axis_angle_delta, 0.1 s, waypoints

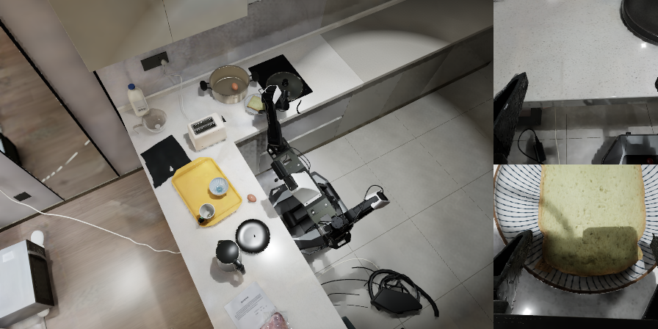R -85 -626 45, 39 -71 -58, -84 -54 9, 95. L 159 332 139, 91 0 -41, -1 -100 -2, 100. Camera 670 590 1865, -21 -42 -88, -89 45 0

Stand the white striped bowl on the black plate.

right position: -0.2 -0.1 6.1; rotation: -0.90 0.44 -0.01 2.2; gripper: 4.8
left position: 0.0 0.0 0.0; rotation: 0.08 0.32 -0.94 0.3; gripper: 10.1
